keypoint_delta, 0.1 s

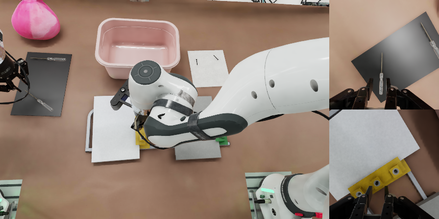R 4 784 264, 0 100 -1, 50 1 86, 25. L -443 742 371, 0 100 0, 56 -1 83, 27. Camera 859, 9 92 37, 99 -10 0

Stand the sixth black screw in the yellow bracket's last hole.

R580457531500498493503501480 L500500500503500504497500496
